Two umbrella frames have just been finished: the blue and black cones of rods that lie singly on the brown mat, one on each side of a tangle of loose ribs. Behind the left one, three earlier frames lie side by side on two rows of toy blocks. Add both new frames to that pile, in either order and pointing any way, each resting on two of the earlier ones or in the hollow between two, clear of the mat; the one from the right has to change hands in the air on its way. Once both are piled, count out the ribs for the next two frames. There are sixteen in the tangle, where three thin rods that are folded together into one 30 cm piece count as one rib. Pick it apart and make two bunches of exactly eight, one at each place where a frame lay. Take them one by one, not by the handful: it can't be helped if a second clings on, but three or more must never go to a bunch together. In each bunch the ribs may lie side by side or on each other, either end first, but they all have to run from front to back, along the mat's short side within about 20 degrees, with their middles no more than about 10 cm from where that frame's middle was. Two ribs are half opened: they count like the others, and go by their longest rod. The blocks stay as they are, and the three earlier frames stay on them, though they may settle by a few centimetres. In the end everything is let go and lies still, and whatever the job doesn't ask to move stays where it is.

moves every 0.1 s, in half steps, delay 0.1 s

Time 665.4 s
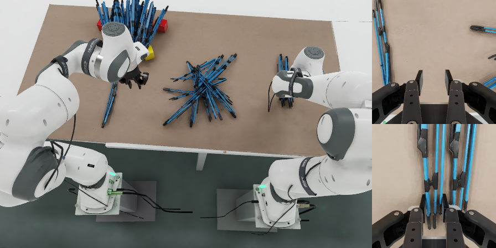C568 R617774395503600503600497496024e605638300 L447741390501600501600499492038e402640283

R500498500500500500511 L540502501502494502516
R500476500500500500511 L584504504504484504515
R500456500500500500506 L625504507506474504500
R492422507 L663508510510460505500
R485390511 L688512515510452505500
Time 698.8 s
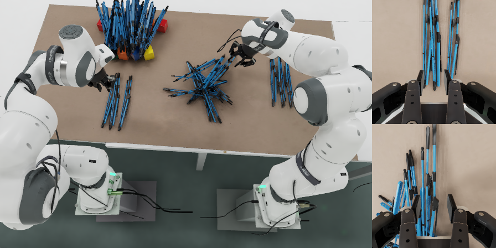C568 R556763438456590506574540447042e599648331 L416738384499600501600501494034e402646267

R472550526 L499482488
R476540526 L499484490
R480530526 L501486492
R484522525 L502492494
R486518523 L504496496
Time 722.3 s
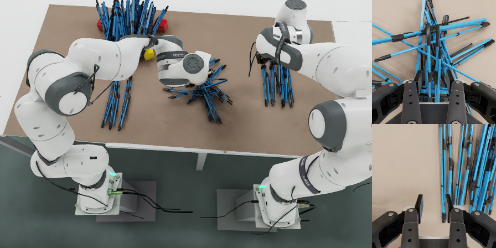C568 R592748420500600500600500493035e602640309 L518761408513592536589473536033e416647339

L500500498500500500476
L498500498500500500481
L498500498500500500481
L498482498500500500481
L498466498
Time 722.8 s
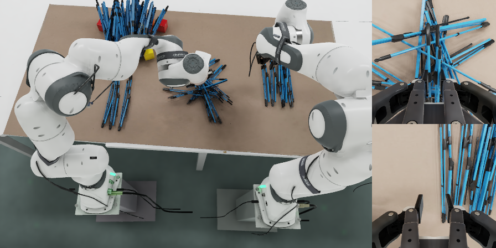C568 R592748420500600500600500493035e602640309 L518761409513592536589473536020e416647339

L498438498
L494414500
L484396501
L476386502505498508490
L472400498507498510490
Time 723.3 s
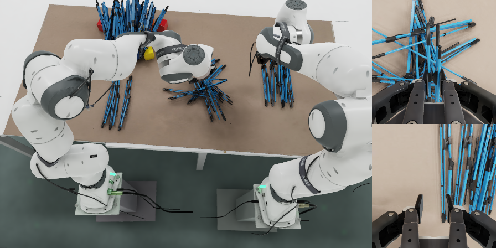C568 R592748420500600500600500493035e602640309 L522751409517593534589471536020e415646335

L472416496507498510490
L472448494505498510490
L473472494503498508490
L476488496500500506490
L478494496
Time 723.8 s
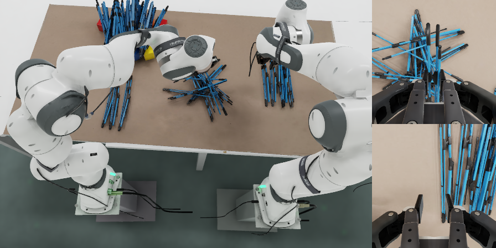C568 R592748420500600500600500493035e602640309 L521739409515592536589471536020e416642325

L478496496
L478496496
L480496495502498506490
L482496495502498506490
L488498495
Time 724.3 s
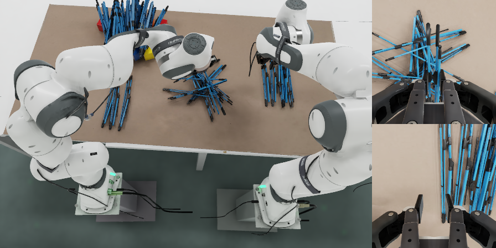C568 R592748420500600500600500493035e602640309 L519738409514593535589473536020e416642324

L492500497
hold
hold
hold
L504502502
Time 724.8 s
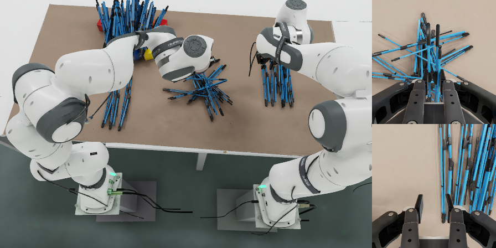C568 R592748420500600500600500493035e602640309 L518738408512592537589474537020e417641321

L506500502
L506500500
L506500500
L506500500
L506500500
L488506499498504498490
L470510500496504500490
L424520501494510502490
L384526502494514506490
L342530505495520512490
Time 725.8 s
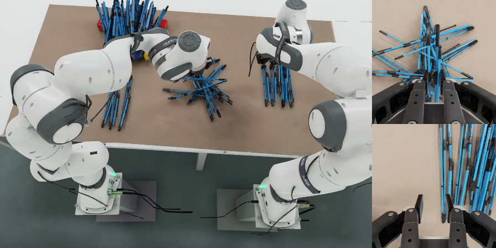C568 R592748420500600500600500493035e602640309 L514741407515595528591476534020e417641318

L316530505497524516490
L311530497493528519490
L317530489487532519490
L322534481481534519490
L328538476477534518490
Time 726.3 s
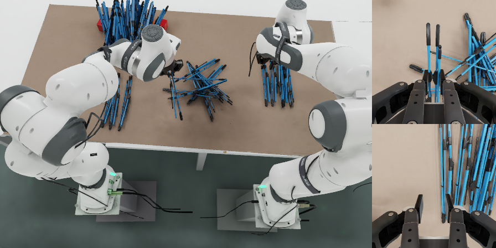C568 R592748420500600500600500493035e602640309 L481748410510598518597486518020e417639305

L332540476477532516490
L334542474477532514490
L354544474481526511490
L370544475485522511490
L408562478491514509490
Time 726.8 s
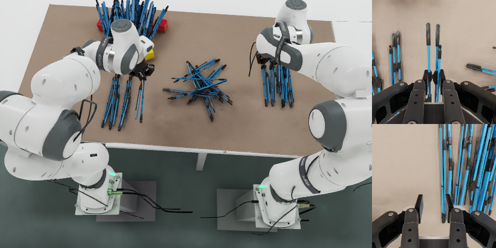C568 R592748420500600500600500493035e602640309 L450756409505600503600495500020e413639305

L438580480495508508490
L465586486499506508490
L483588493498504506490
L494578498498504504490
L498568502
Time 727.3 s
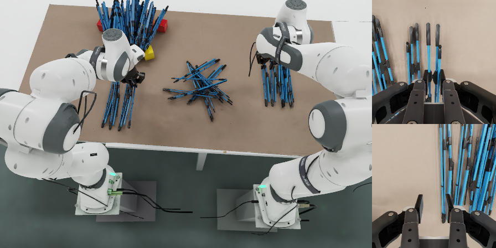C568 R592748420500600500600500493035e602640309 L440767406503600501600497496020e412638308

L500550504
L498534502
L498524502
L498516502
L498516502
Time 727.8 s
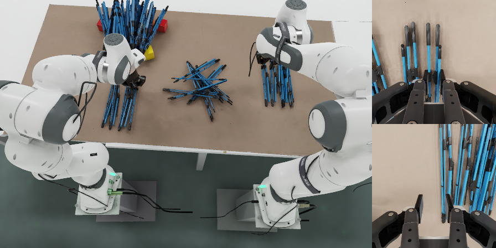C568 R592748420500600500600500493035e602640309 L440772406504600500600496495020e411639313

L498516502
L500514502
L500512502
L500508502
hold
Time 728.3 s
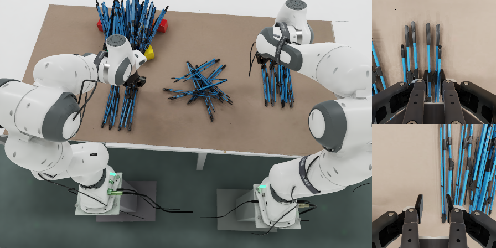C568 R592748420500600500600500493035e602640309 L439774406502600500600498495020e410639315

hold
L502496502
L502494502
L502494502
L500496502
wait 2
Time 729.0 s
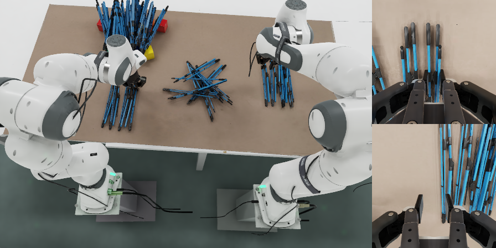C568 R592748420500600500600500493035e602640309 L440774406502600500600498495020e410639315

hold
R480502505500504502519 L500498498498500500514
R463504509500508504519 L500498498498500500511
R421506518499522508519 L500480498498500500511
R388510526495536514506 L500464498
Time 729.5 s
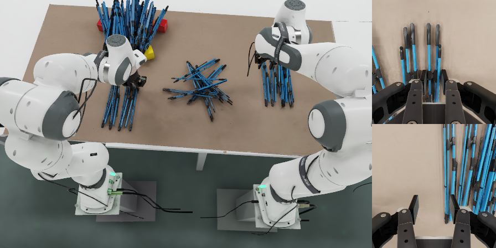C568 R589748420498600500600502492051e602640310 L440774406502600500600498495029e410639315

R352512535491552521500 L494430496
R333514542490562527500 L486400495
R325516547488570531500 L461378493
R325516549488574533500 L441368488504504500500
R329516548488572531500 L417366484504506500500
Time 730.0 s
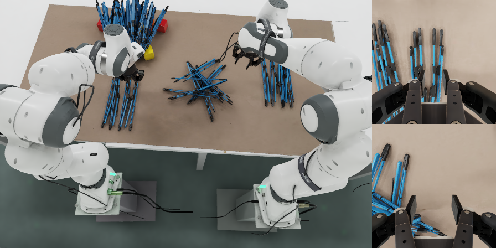C568 R561750425481598499589517458054e599642318 L437763408500600498600500496031e411639309

R333514546488566527500 L402370481504506498500
R354512538489554521500 L410384480502506496500
R372512533491542517500 L421400484502506496500
R408524527495526510500 L445426486502506494500
R433538521496514506500 L463446487502506496500
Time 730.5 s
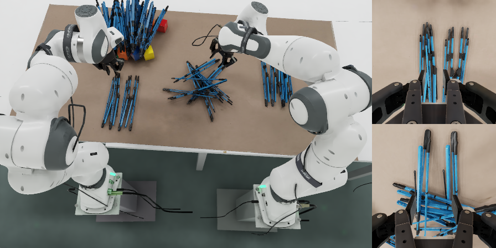C568 R533754432466594504564526428054e594647327 L419741408498600499600502495031e411639294

R457542515498508502500 L483468487502506496500
R469540512 L495482486500508496500
R472534508 L499490488500508496500
R472530506 L501492488500506496500
R472528506 L501492488500506496500
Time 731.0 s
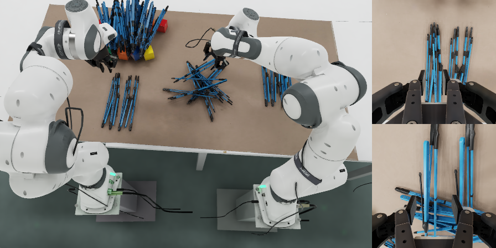C568 R527762434464593504561527426054e591650332 L415737407498600499600502495031e411639292

R472528506 L501492488500506496500
R472528506 L501490490502504496500
R472528506 L503492492
R476520506 L506494494
R480510505 L508500493
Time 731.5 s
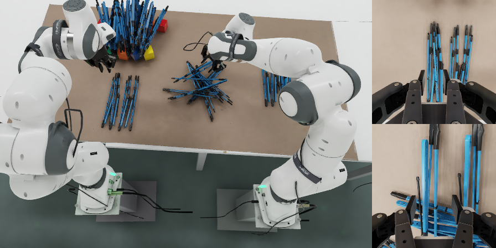C568 R524767434464593504561527426054e590652335 L415735407499600499600501493031e411639291

R482500505 L506504496
R484496505 L504508496
R486494503 L502508496
R488498503 L502506498
R494500500
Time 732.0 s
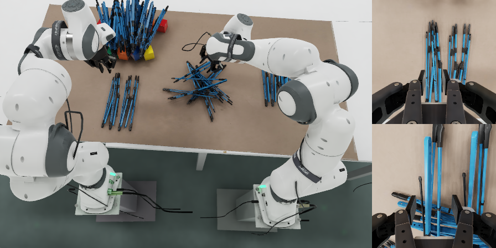C568 R522768434464593504561527425054e589653336 L415736406500600499600500493031e411639290

hold
R504502502 L502500504
R504502502 L502500504
L502500504
hold
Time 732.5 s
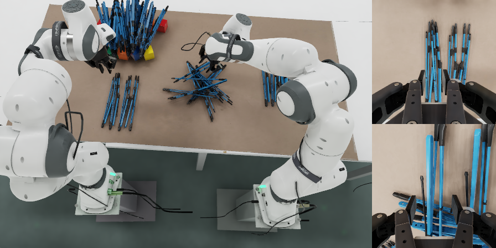C568 R522768435464593505560527425054e589653336 L416736406500600500600500493031e411640289

hold
hold
hold
R500498498498500500460
R500498498498500500460
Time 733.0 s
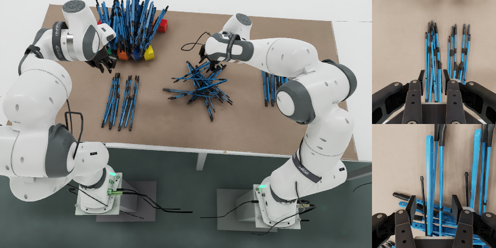C568 R522768435464593505560527425054e589653336 L416736406500600500600500493031e411640289

R500498498498500500460
R500500500500500500463
R502500500500500500477
R502500500500500500477
R502482500500500500477
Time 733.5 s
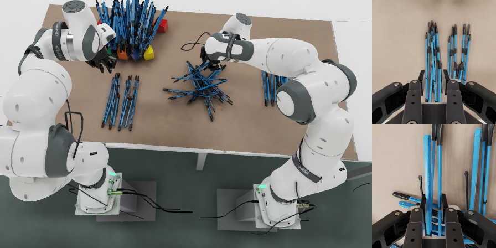C568 R522768434464593504560526425023e589653336 L416736406500600500600500493031e411640289

R500462500
R504432498
R510408495
R543416491502494496490
R575434487504488494490
R627466483507474489490
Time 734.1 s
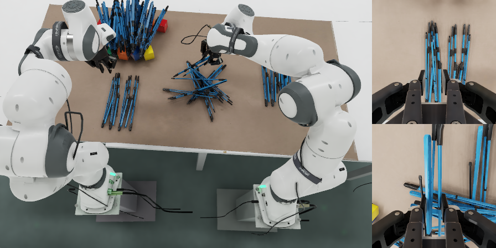C568 R522758436463593503560527425023e590651334 L416736406500600500600500493031e411640289

R669492480511460485490
R701508474515448481490
R714512469516438477490
R714508465518432475490
R708504463518430475490
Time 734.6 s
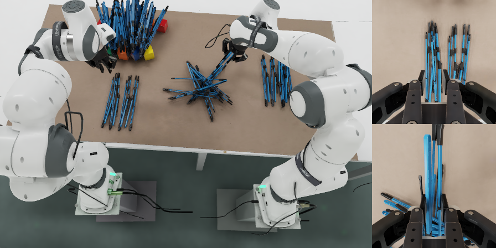C568 R552757436469595500579526445023e597648329 L416736406500600500600500493031e411640289

R704504461518430475490
R704504461518432475490
R692504460514442477490
R678504461513450479490
R638516464509462483490
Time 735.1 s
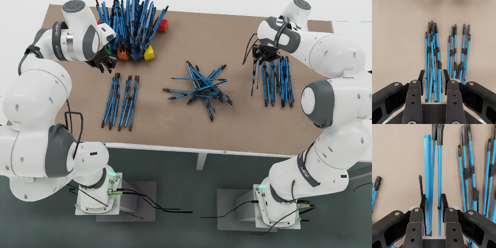C568 R589759435480598501596520483023e603645326 L416736406500600500600500493031e411640289

R602528469507472485490
R560546474505482490490
R533562480503486490490
R519564483503490492490
R515564489503490492490
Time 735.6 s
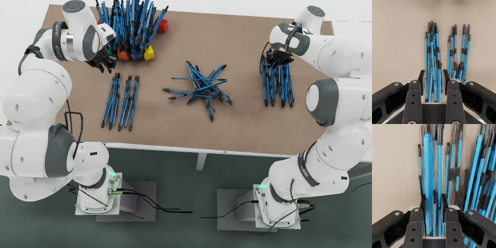C568 R604765432483599501598517494023e606645326 L416736406500600500600500493031e411640289

R513546491501492492490
R510526493502492494490
R510512493502492494490
R508504495504492494490
R508502495504492494490
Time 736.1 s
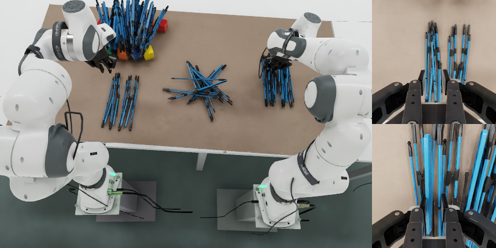C568 R604771431484599500599516494023e606647329 L416736406500600500600500493031e411640289

R508502493504492494490
R507502491502494494490
R507502491
R507500491
R506496494
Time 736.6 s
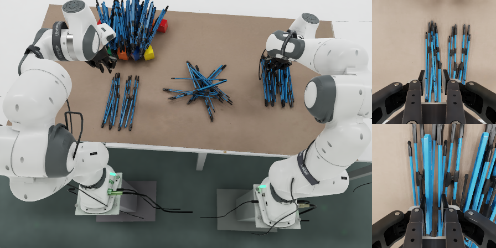C568 R605772431486599501599514498023e606647329 L416736406500600500600500493031e411640289

R504496494
R502494496
R500494496
R498494498
R498496498
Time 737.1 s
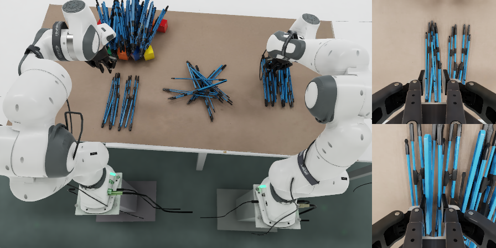C568 R605772431487599501599513498023e607647328 L416736406500600500600500493031e411640289

hold
hold
hold
hold
R500500500500500500514 L518504499500506500511
R500500500500500500511 L536508497500510500511
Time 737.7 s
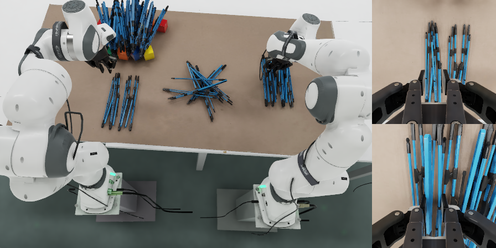C568 R605771430487599501599513498023e606646327 L416736406500600500600500493031e411640289

R500484500500500500511 L580516494502522498510
R500468500500500500506 L614524490504534498500
R496436496 L649532487506552496500
R491410493 L667538486506564494500
R470398478498504494500 L674540488505576492500
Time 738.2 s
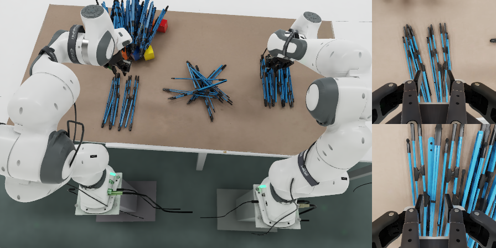C568 R605767430487599502599513499034e606645325 L433738404501600503597500475042e411640289

R449396464497508486500 L674542490505582492500
R433414455497510480500 L674544494505588492500
R424432447496510478500 L678544495503590490500
R436456452497506484500 L682540497503588490500
R453472461497506488500 L689538501501586490500
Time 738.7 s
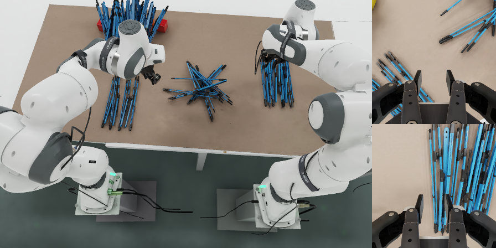C568 R596750424497600501600503495034e604641313 L465744399506600507572501430042e410639295

R478488475498504494500 L687536503501578490500
R491496487 L683536503501572492500
R498500494 L655534509502558494500
R498502496 L633532513500546496500
L593542517498532498500
